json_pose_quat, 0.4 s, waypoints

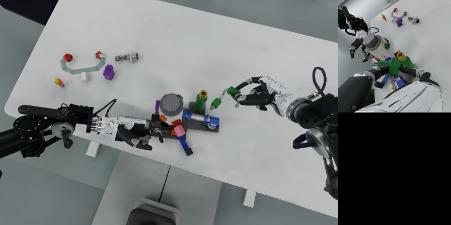R 490 -88 213, -13 84 -53, 88 -15 -46, 16, tips -1 108 196, -2 158 203, -11 117 143, -31 122 144, -48 129 144. L 308 57 135, -17 -92 36, 67 -38 -64, 39, tips 26 97 198, 28 166 208, 31 119 145, 50 121 142, 66 128 140. Camera 241 -21 760, 25 12 -96, 36 -93 -2
{"right": {"position": [0.490, -0.088, 0.213], "rotation": [0.444, -0.730, -0.479, -0.200], "gripper": 0.016, "thumb": [-0.001, 0.108, 0.196], "index": [-0.002, 0.158, 0.203], "middle": [-0.011, 0.117, 0.143], "ring": [-0.031, 0.122, 0.144], "little": [-0.048, 0.129, 0.144]}, "left": {"position": [0.308, 0.057, 0.135], "rotation": [0.255, 0.268, 0.497, -0.785], "gripper": 0.039, "thumb": [0.026, 0.097, 0.198], "index": [0.028, 0.166, 0.208], "middle": [0.031, 0.119, 0.145], "ring": [0.050, 0.121, 0.142], "little": [0.066, 0.128, 0.140]}}

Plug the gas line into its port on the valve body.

{"right": {"position": [0.520, -0.001, 0.203], "rotation": [0.295, -0.737, -0.579, -0.186], "gripper": 0.000}, "left": {"gripper": 0.044, "ring": [0.049, 0.121, 0.142]}}
